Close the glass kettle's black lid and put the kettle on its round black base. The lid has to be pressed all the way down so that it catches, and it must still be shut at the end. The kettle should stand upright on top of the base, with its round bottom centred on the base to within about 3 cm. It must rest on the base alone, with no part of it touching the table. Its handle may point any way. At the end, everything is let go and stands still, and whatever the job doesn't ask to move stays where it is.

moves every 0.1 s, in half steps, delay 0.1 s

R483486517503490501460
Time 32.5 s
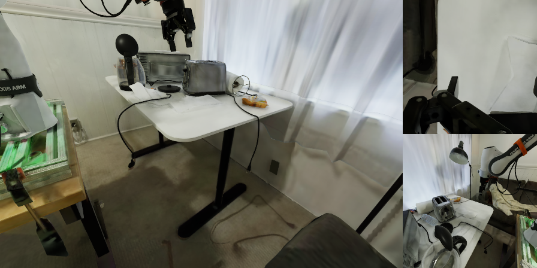C529 R485512408521597491432521571090e380398356

R465472532503480501460
R447460548505470502460
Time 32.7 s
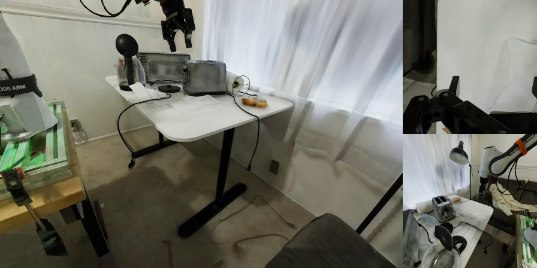C529 R484512410521597492430521569077e380398356

R432448554508466504460
R426446550506466504460
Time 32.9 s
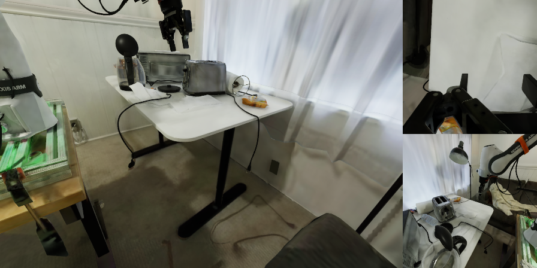C529 R481509415521598495425519563059e378398354

R421446547506464504460
R419450548506464504460
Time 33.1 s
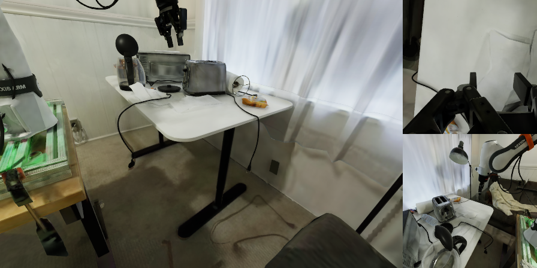C529 R476505420520598498420518557040e375398352

R417454548506462504460
R418460550506462506469
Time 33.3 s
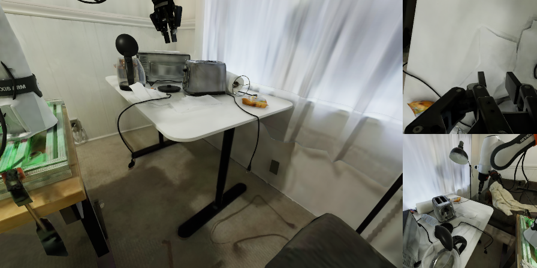C529 R471502424519598502415516549021e373398350

R416462551506462506479
R418464550506462506489
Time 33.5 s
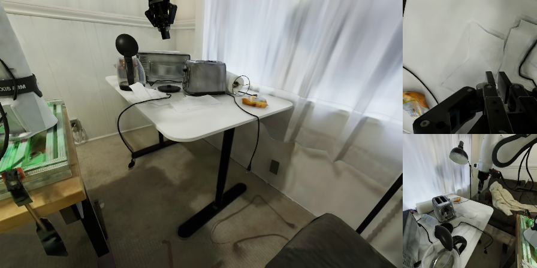C529 R465500429518598505410514541002e371398348

R419468552505462507500
R417470553505462507500
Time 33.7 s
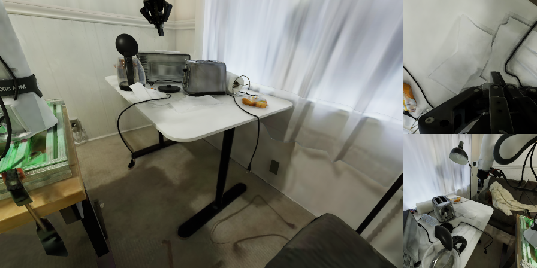C529 R460498433516598508406512533000e370398346

R419472554505462507500
R420472556505462507500
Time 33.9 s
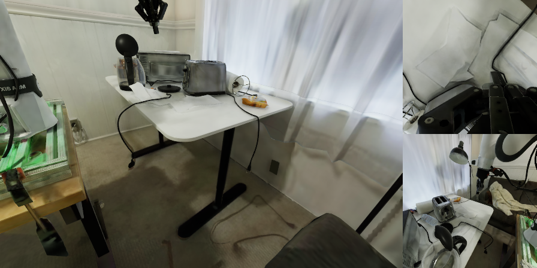C529 R454496438514599510404511524001e369399344

R423472557505462507500
R425472558503462508500
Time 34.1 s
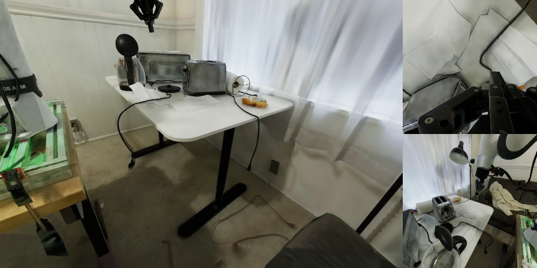C529 R448495442511599512402509515001e369399343

R424474561503462508500
R425476563503462508500
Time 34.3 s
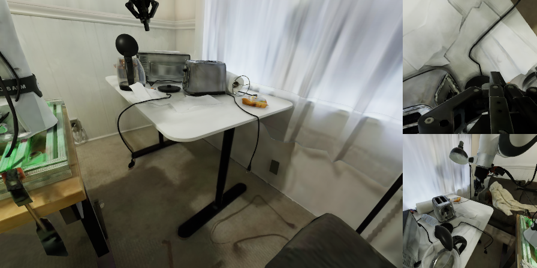C529 R442494447509599514401508506001e370399343

R425480563503462508500
R425484565501462508500
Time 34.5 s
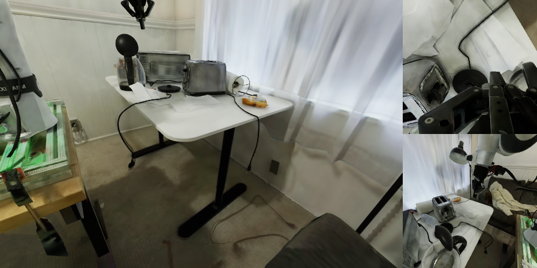C529 R437492451506599516400507497001e370399343

R427488568501462508500
R429490570500462511500
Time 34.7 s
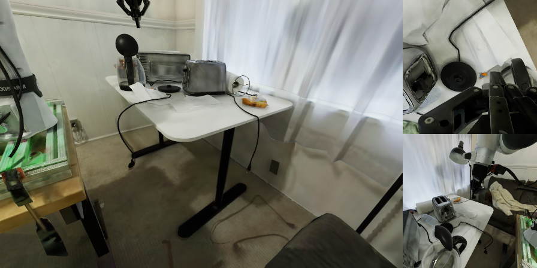C529 R431492456503599517401505488001e371399343

R433494568500464511500
R440496564499468509500
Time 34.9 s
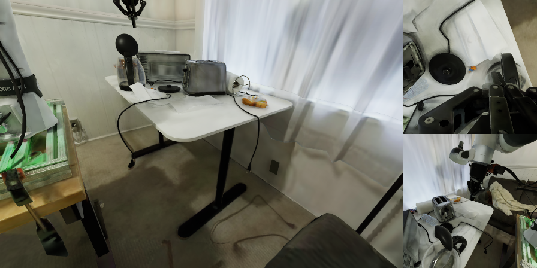C529 R425491460500598517402503479001e373398345

R449496559498472507500
R454496550498478507500
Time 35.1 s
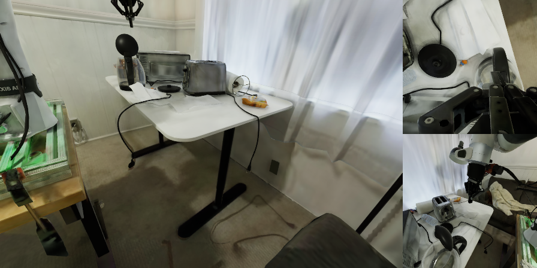C529 R421492464498598517404502472001e374398347

R468494537498484507500
R475494530499490504500
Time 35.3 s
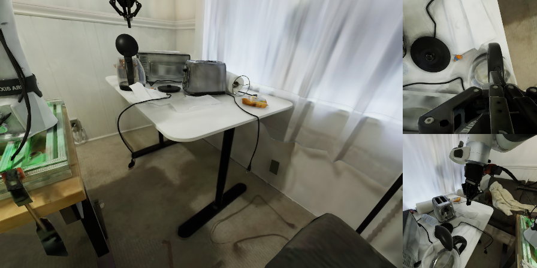C529 R418492467496599517405501468001e375398349

R480494526499494504500
R479494524
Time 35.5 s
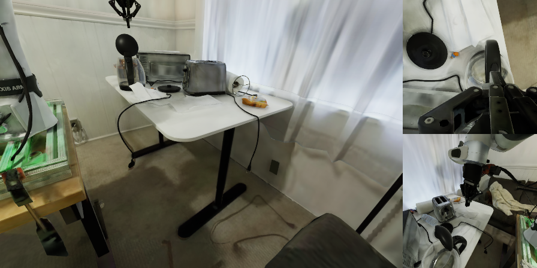C529 R417492469495599517406501467001e376398350

R479494524
R478494523
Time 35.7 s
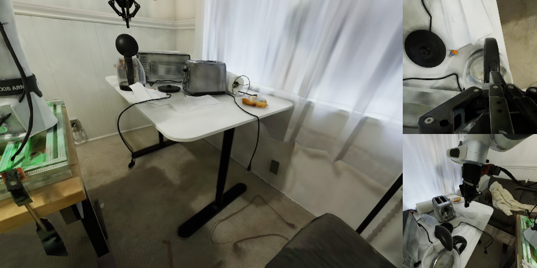C529 R416492470495598517406501466001e376398351

R480494522
R480496522
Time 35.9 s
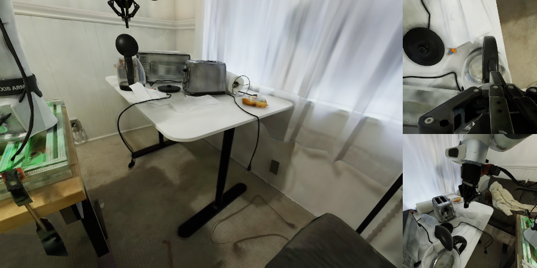C529 R414492471495598516406501465001e376398351

R482494521
R487494517
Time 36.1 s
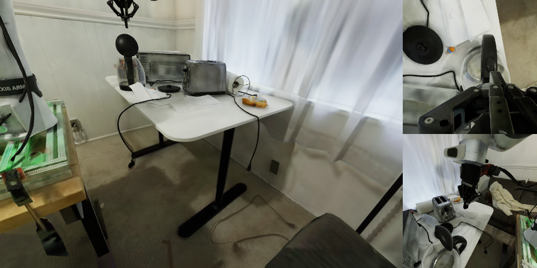C529 R413492472495599516406501465001e376398352

R490494514
R493494511
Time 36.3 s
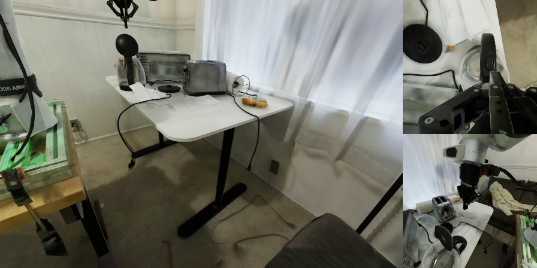C529 R413492472495599516406501465001e376398352

R493494511
R494494508
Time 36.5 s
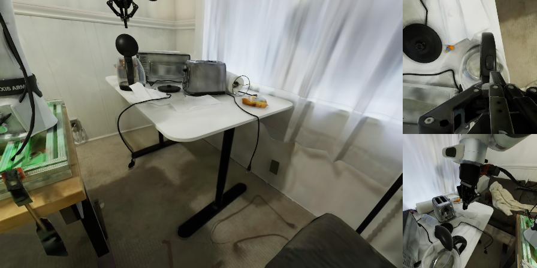C529 R413492473494598517406500465001e376398353

R496496506
hold
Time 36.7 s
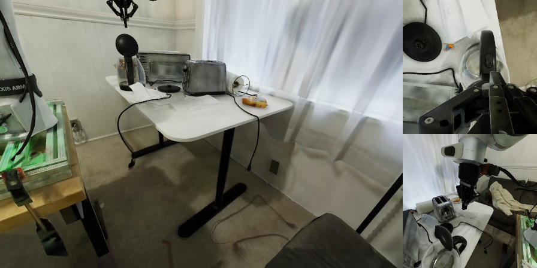C529 R412491473494598517406500466001e376398353

hold
hold
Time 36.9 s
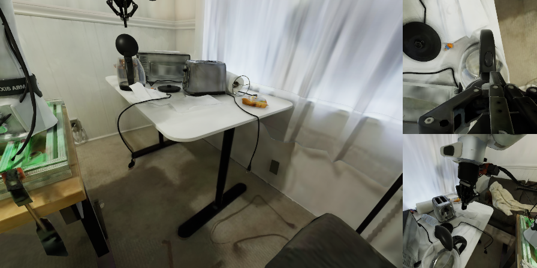C529 R412491474493598516406499466001e376398353

hold
hold
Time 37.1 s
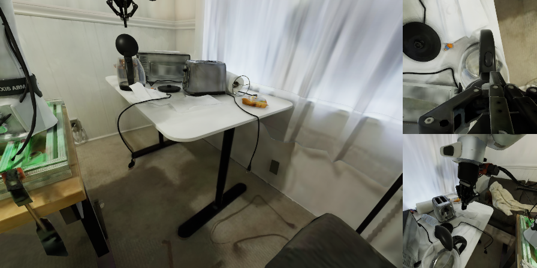C529 R412491474493598516406499466001e377398354

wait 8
R491510518
R479520537
R468530560500498500500
R463538581
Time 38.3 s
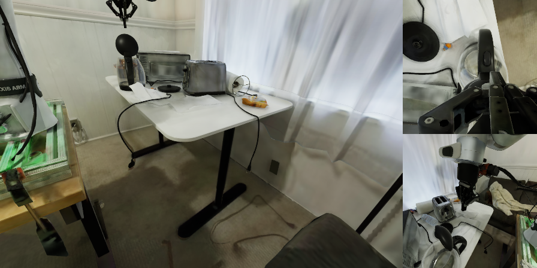C529 R410493476493599515406499466001e377398356

R470536577
R471536578
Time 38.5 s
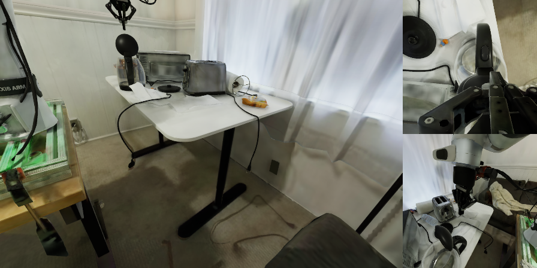C529 R406495480493599515406498465001e378398360

R472536578
R476534581
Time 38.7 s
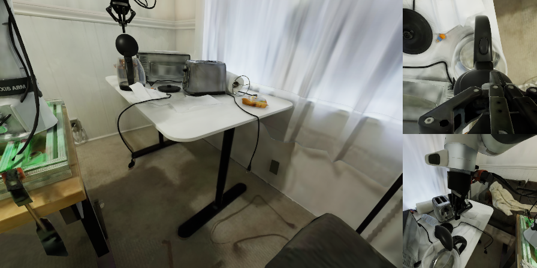C529 R404498485492599515406497465001e380398364

R476536583
R480536586502498495500
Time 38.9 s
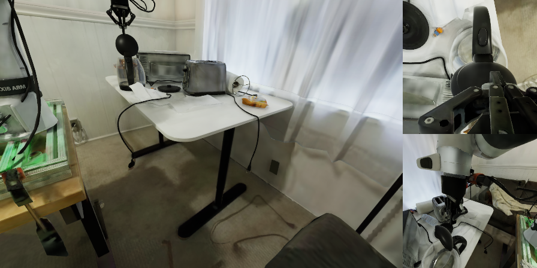C529 R402500490491598515406497466001e381399369

R480534588502498495500
R479540590502498495500
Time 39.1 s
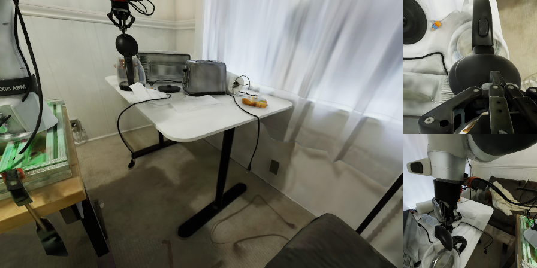C529 R400502495491598515406497465001e383400373

R476548593
R475564592
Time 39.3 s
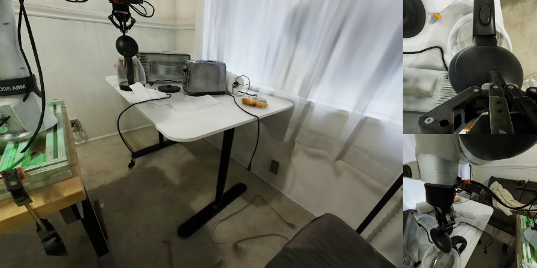C529 R398504500492598515406497465001e384401378

R476576589
R481578577
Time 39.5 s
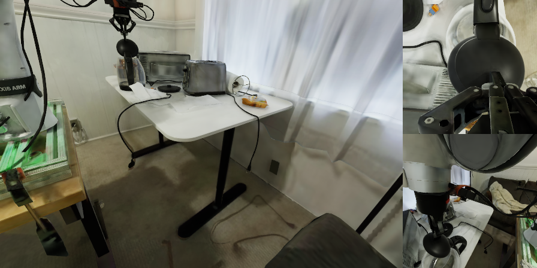C529 R396508505492598515406497465001e386403384

R485576567
R492564549
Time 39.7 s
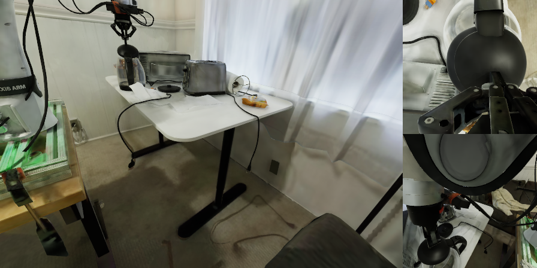C529 R395514510491598515406497465001e388406389

R495554540502498495500
R497546529502498495500
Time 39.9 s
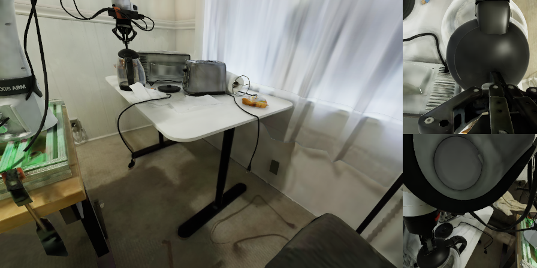C529 R394517512491598515406497465001e389408392

R499544522502498495500
R499542515502498495500
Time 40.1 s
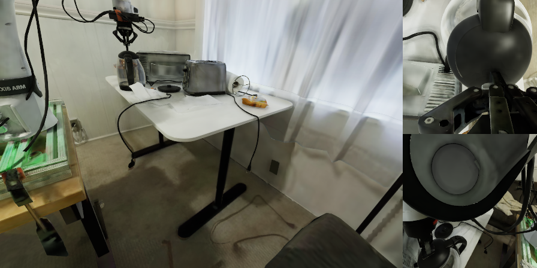C529 R394519513491598515406497465001e389409394

R500540513502498493500
R499538509502498493500
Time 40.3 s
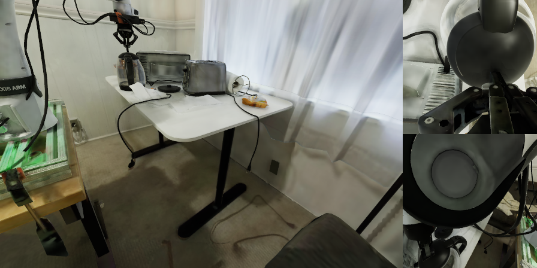C529 R394521514491598515406497465001e389409395

R501536508502498493500
R499538504
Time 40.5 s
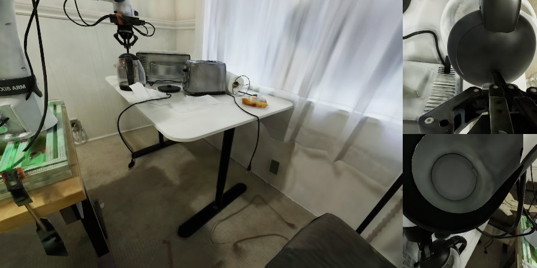C529 R394522514491598516406497465001e390410395

R499542504
R501504497
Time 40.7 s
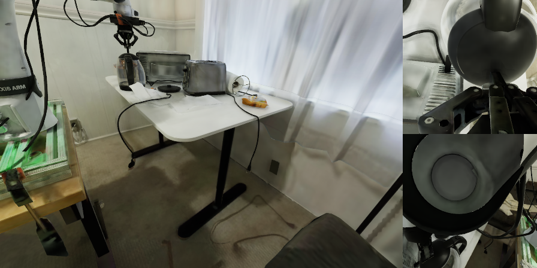C529 R394522515492598516406498465001e390410395

R504466488
R510452462501498496540
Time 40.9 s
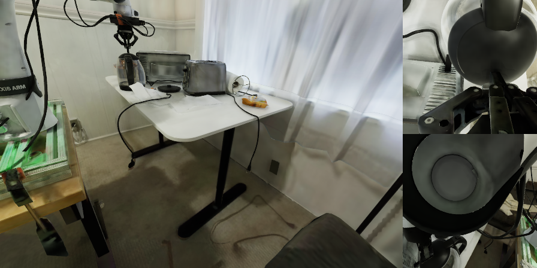C529 R394521515492598516406498465001e389409395

R518440438501498496540
R518446430501498496540
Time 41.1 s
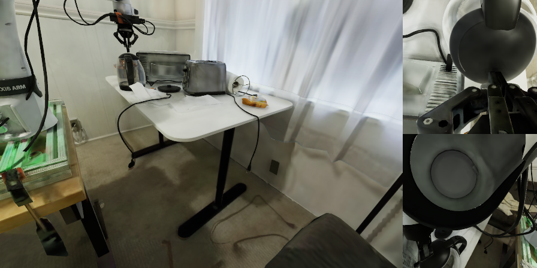C529 R395518514492598517406498466013e389408393

R521470410499496496540
R521492399499496498540
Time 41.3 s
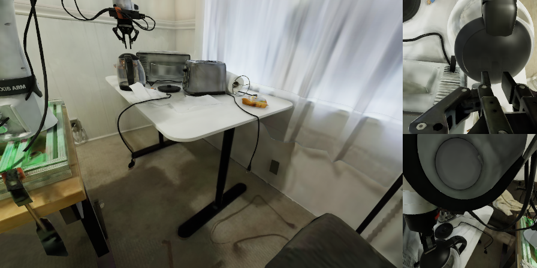C529 R397514510493598517406499467030e388406389

R523508396499494498540
R519510410501494497540
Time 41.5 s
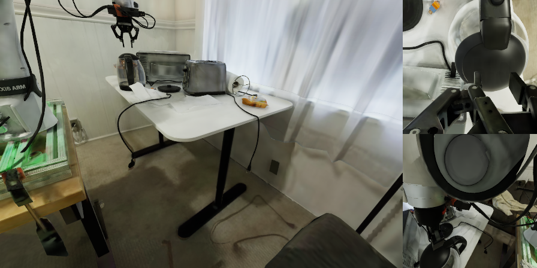C529 R399514503492599515406498467048e387404385

R516514426503494497540
R512516443505494496533
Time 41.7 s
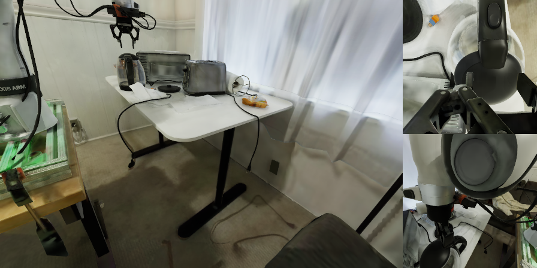C529 R400516498492599514406497467065e386403382

R510518452505494496524
R511516458505494496516
